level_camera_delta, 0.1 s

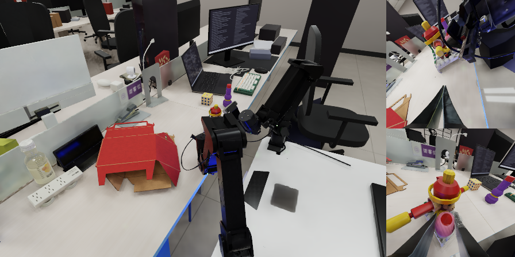R 145 601 895, -64 25 73, 70 -20 68, 32. L 76 635 783, 16 28 95, 83 48 -28, 0. Camera 688, 0 59 81, 100 0 0

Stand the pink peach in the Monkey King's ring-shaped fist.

R500501500500499499512 L469484469490488496500
